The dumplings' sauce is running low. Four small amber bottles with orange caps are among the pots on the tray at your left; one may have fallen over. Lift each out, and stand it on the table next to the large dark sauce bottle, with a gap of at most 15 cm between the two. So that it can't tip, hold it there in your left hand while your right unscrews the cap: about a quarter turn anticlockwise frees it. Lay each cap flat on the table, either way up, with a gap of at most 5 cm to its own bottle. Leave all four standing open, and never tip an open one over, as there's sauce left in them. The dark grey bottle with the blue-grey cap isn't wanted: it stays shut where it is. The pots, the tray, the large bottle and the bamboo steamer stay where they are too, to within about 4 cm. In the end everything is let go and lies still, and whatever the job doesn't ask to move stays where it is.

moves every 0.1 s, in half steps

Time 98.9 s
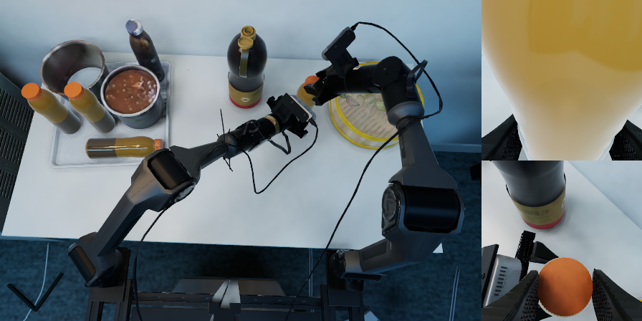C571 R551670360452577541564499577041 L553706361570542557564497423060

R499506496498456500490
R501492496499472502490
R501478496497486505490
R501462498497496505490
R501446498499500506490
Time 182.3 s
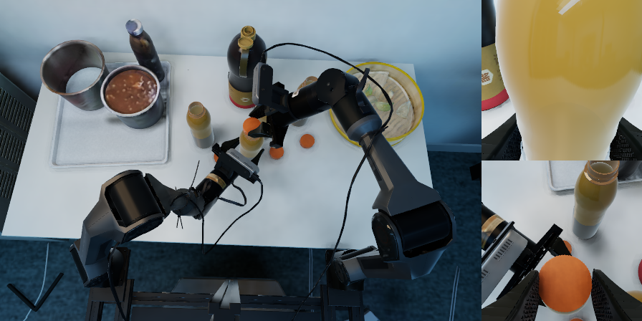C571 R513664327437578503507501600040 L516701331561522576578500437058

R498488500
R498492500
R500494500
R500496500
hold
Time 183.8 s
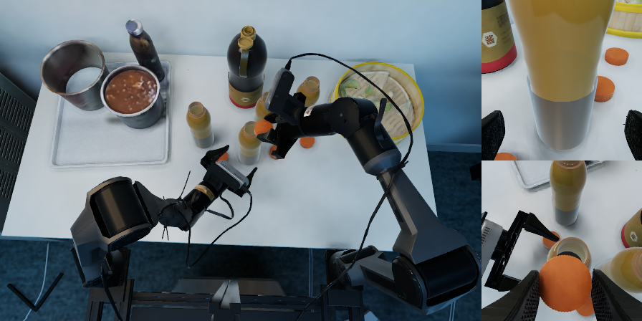C571 R520660323444579525538498592040 L507704321560534572577501436091

R530516495507534496490 L450408487515492484500
R531520493507536496490 L442410499515488484500
R528520496507532496490 L450414507517486484500
R527540494508534498490 L472430511515490484500
R529558493510540498490 L489444515515494486500
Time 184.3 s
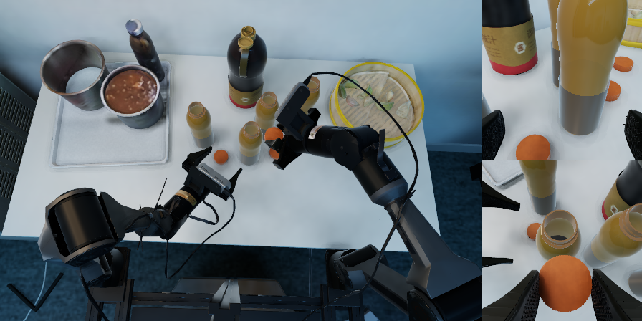C571 R525664320453578541559494580040 L497697318557532575580500440091

R523578493512536497490 L499450515513496487500
R516584496511528495490 L502450516513496487500
R510582498511520495490 L504450516515496486500
R501580498513510495490 L503450514513496487500
R495580497514502497490 L503458514512496489500
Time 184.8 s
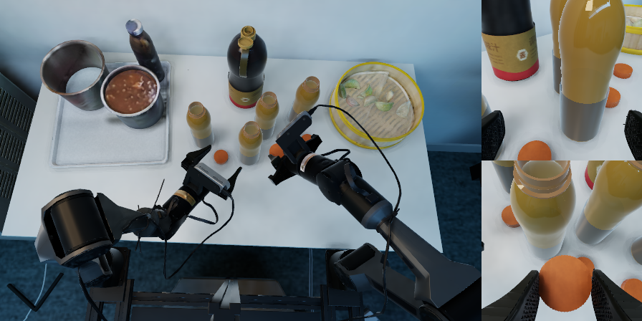C571 R529682318464577552573489567040 L497694318558529577580499440091

R490584494511496495490 L502470510508498492500
R489564496507494496490 L504482507507498494500
R486566493503490497490 L503490503
R483572490502484500490 L502496501
R482586486501482498490
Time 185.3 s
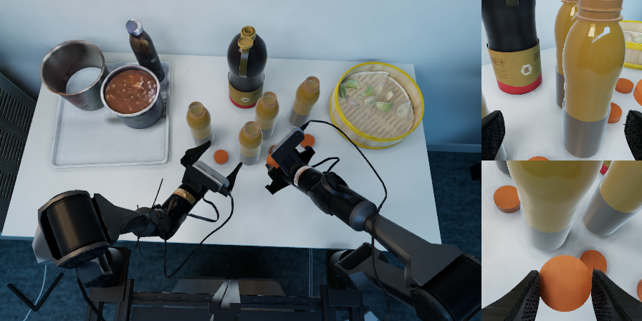C571 R528698316463577552571486570040 L498690320558523578581499441091

R482586486499482502490 L500504500
R485562487495484505490 L500504500
R480562484490484510490 L500504500
R481562482486482511490 L502504500
R485566479484484512490
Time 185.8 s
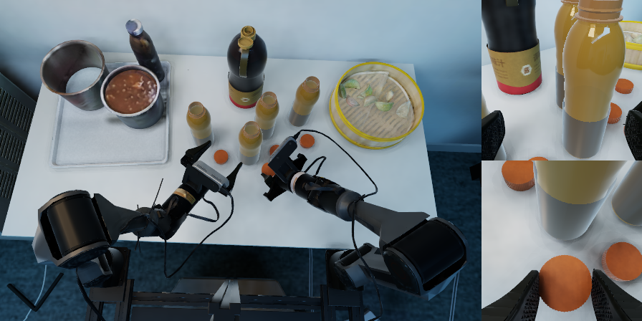C571 R526709314457577546566492575040 L498690320558523578581499441091

R487562480485488514490
R488548484490492509490
R491536488495492505490
R493524489499492502490
R496520491
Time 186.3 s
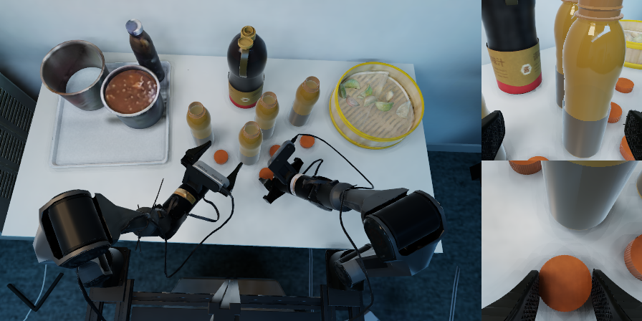C571 R525716313452577541564499577040 L498691320557523578581499441091

R497516488498496500523
R497512488498496500523
R497510488498496500517
R495510489
R495510487
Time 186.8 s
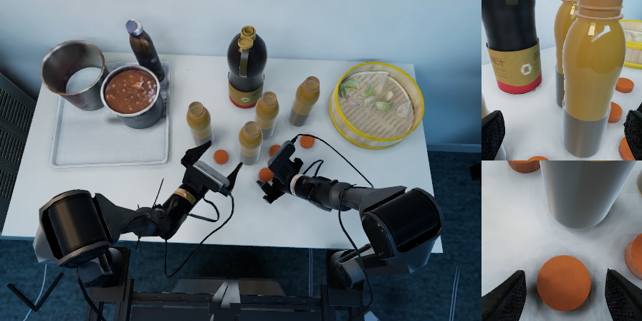C571 R525717313452578541564499577061 L498691320557524578581499441091

R497510486
R496506491
R497490495500498500506
R497476497500498500506
R500456498503506497500
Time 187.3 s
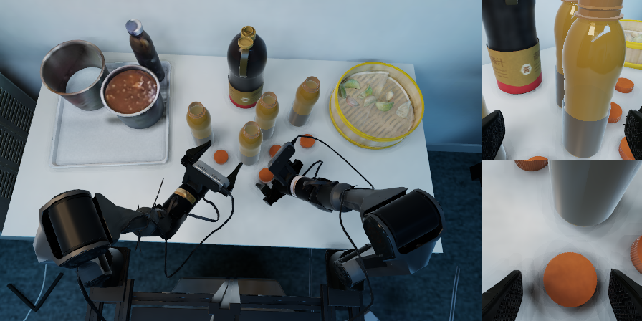C571 R525715312451578540564500577067 L498691320557523578581499441091

R501442504506512492500
R502432508508520492500
R503432512505524497500
R504440509502524500500
R504458507500516500500
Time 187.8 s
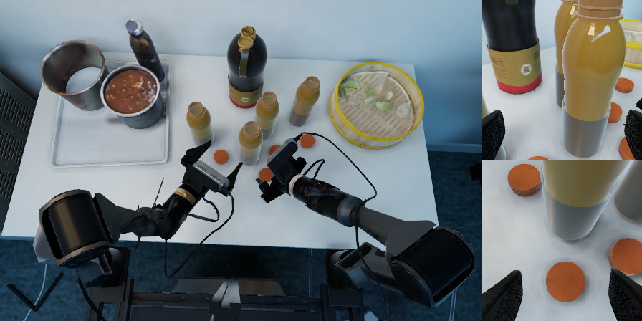C571 R525705312459578548571495570067 L498691320557523578581499441091

R503464505500514500500
R501464504499512502500
R501464504499510504500
R499466504499510504500
R499468504499506502500
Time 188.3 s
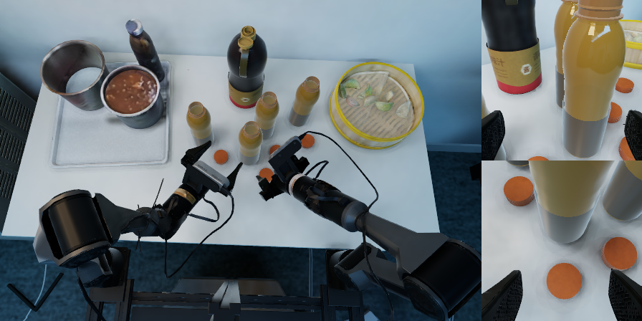C571 R525700313462578550577497563067 L498691320557523578581499441091

R499470502497506503500
R499470502499504502500
R498472500499504504500
R498478500
R499482502
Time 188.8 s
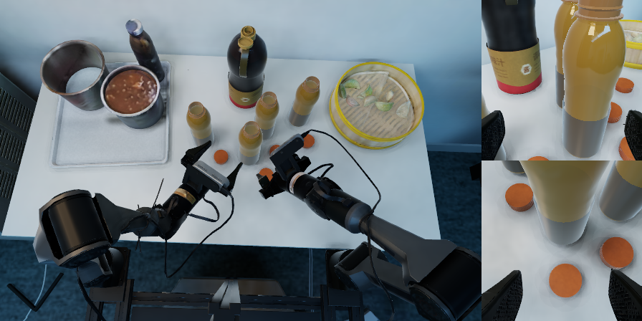C571 R525698312462578549579500562067 L498691320557523578581499441091

R497486503
R497486503
R497486503
R497486503
R499488502
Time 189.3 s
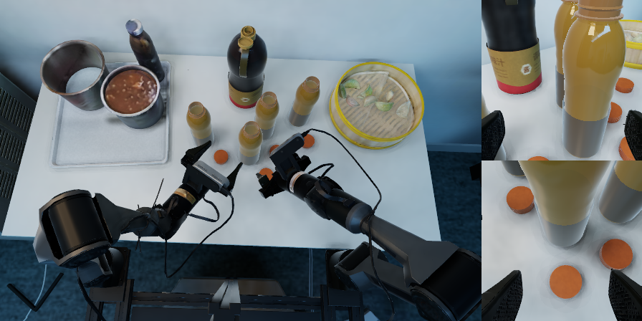C571 R525696313461578550579500561067 L498691320557523578581499441091

R498494500
hold
hold
hold
hold
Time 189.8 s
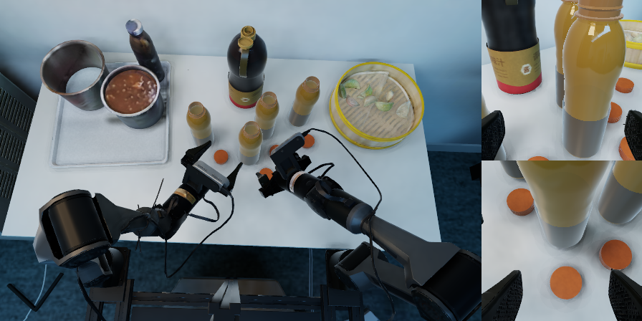C571 R525696313461578550579500561067 L498691320557523578581499441091

hold
hold
hold
hold
hold
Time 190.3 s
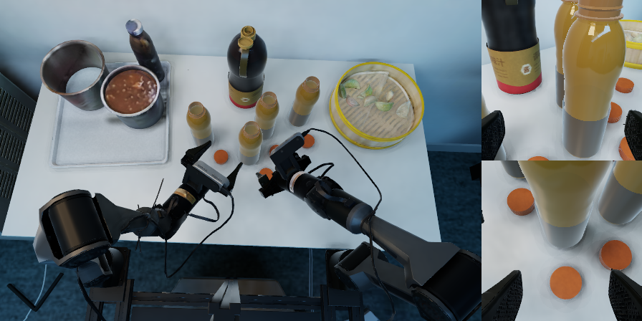C571 R525696313461578550579500561067 L498691320557523578581499441091

hold
hold
hold
hold
hold
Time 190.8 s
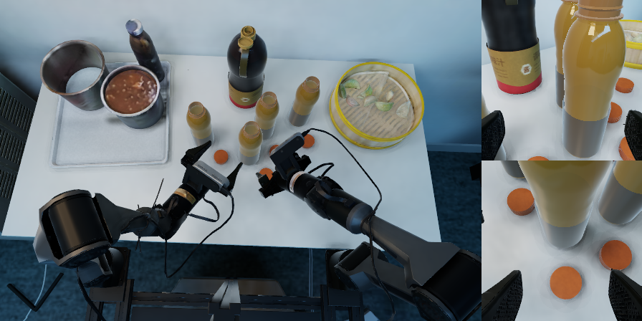C571 R525696313461578550579500561067 L498691320557523578581499441091

done
